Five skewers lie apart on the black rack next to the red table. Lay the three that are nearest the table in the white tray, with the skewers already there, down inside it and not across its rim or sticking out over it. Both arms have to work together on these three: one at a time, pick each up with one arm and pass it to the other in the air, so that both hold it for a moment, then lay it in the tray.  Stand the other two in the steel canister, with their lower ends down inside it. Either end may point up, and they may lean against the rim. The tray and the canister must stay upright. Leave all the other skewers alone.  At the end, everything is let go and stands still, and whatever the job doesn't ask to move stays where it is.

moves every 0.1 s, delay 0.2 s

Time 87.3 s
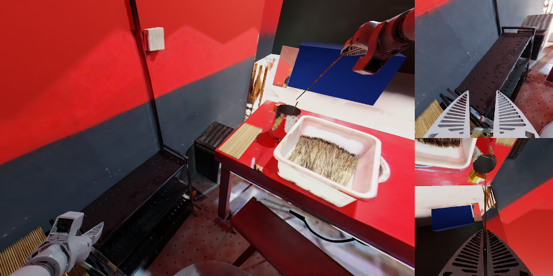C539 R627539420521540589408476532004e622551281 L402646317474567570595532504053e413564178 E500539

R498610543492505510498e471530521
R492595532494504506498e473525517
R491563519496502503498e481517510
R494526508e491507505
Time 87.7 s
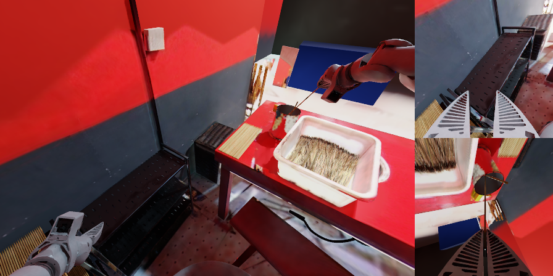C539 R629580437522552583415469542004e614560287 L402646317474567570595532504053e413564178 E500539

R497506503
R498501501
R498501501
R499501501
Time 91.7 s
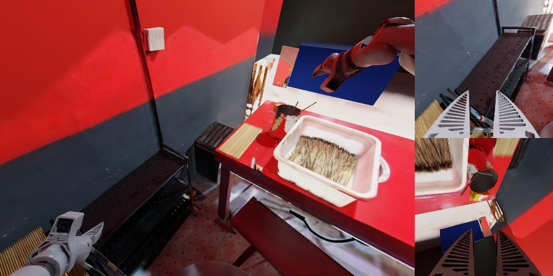C539 R626564436521553582415468542050e612554294 L402646317474567570595532504053e413564178 E500539

hold
hold
hold
hold
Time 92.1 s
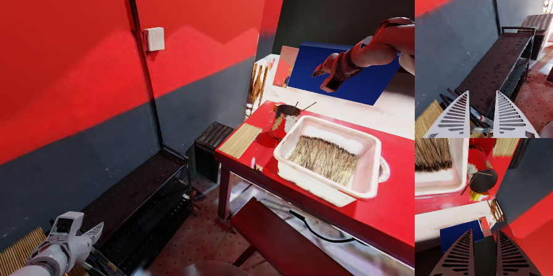C539 R626564436521553582415468542050e612554294 L402646317474567570595532504053e413564178 E500539

done
